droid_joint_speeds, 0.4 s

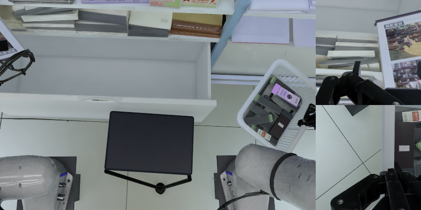R joints -24 -8 -32 -159 8 127 -27, 183 -556 373, -8 44 -89, 59 74 31, 6. L joints 4 -63 8 -161 3 127 6, 348 422 675, 47 0 -88, -2 100 -1, 89. Camera -3 -8 1453, 23 -3 -97, -1 -100 3

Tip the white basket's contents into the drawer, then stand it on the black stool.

[0.36, -0.39, 0.54, 0.07, -0.14, -0.41, 0.21, 1.00, 0.00, 0.00, 0.00, 0.00, 0.00, 0.00, 0.00, 0.00]
